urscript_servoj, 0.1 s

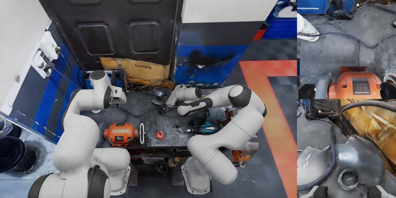R joints -50 60 44 -132 -49 191 9, 531 -122 49, 35 62 -71, 86 -51 -2, 46. L joints 1 -39 0 -160 1 120 46, 322 267 319, -1 2 -100, 0 -100 -2, 78. Camera -143 24 1181, 50 1 -87, -1 -100 -2
servoj([-0.8735, 1.0475, 0.7617, -2.3097, -0.8547, 3.3346, 0.1627]) # right
rq_move(104) # right
servoj([0.0190, -0.6868, -0.0060, -2.7846, 0.0154, 2.0872, 0.7964]) # left
rq_move(0) # left

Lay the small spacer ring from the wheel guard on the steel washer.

servoj([-0.8762, 1.0303, 0.7717, -2.3162, -0.8414, 3.3246, 0.1507]) # right
rq_move(99) # right
